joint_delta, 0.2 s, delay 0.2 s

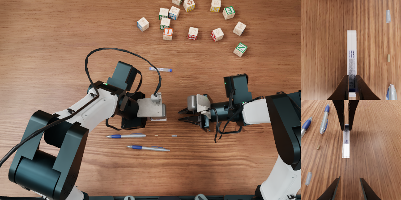R joints 11 112 37 8 -63 -63, 265 -51 30, 1 90 -43, 100 -3 -3, 22. L joints -23 102 51 -29 28 65, 262 57 30, -4 -51 -86, -100 1 4, 10. Camera 30 54 898, 32 -1 -95, -1 -100 0

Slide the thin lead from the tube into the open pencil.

R500500500500500500501 L497495515492497496497
